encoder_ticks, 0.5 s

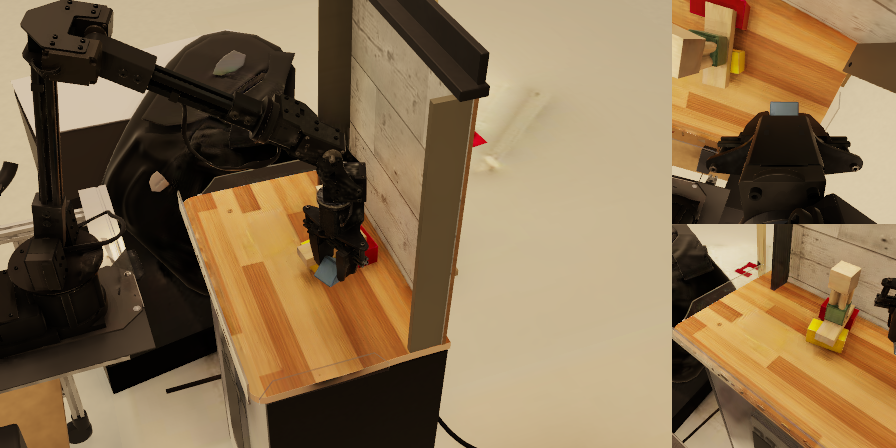R joints -19 11 16 0 61 -42, 302 -121 106, 3 0 -100, 36 -93 1, 28. Camera 40 -763 758, 29 70 -65, 93 -38 0
1828,2169,2230,2051,2747,1570,28

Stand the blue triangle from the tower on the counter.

1814,2259,2288,2059,2616,1556,0
